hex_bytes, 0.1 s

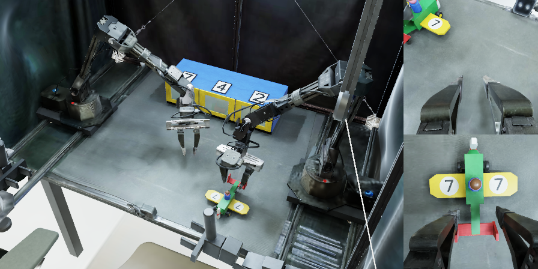R 102 1006 857, -22 91 -36, -87 -2 49, 47. L -40 1003 992, 4 62 -78, -100 -1 -6, 25. Camera 1076, 0 68 73, 100 0 0

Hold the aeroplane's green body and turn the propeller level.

80080080080080080051F8008008008008008009DA
